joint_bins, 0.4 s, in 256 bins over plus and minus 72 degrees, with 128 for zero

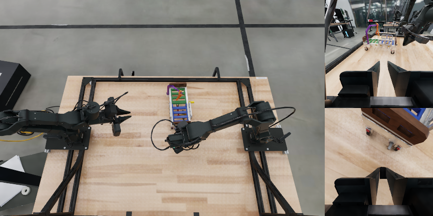R joints 11 112 77 -56 16 68, -11 -109 53, 28 1 -96, 51 -85 14, 14. L joints 17 47 5 21 0 0, 85 185 128, 28 -90 -35, -96 -29 -1, 17. Camera -318 14 1017, 44 1 -90, 1 -100 0

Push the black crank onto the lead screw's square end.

124 131 129 131 136 165 0 128 128 128 128 128 128 52
